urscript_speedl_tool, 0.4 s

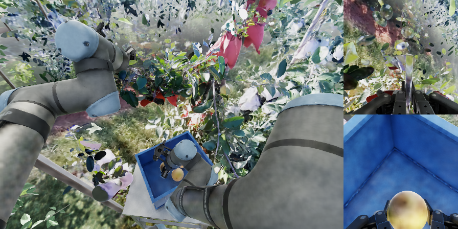R -66 775 327, -33 93 17, 42 -1 91, 59. L -178 298 545, 5 62 78, 64 -62 45, 10. Camera 1755, -3 73 68, 100 4 0

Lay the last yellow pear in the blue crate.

speedl(in_tool([0.002, 0.001, -0.003, -0.01, 0.00, 0.00]), a=5) # right
rq_move(198) # right
speedl(in_tool([0.000, 0.000, 0.000, 0.00, 0.00, 0.00]), a=5) # left
rq_move(255) # left
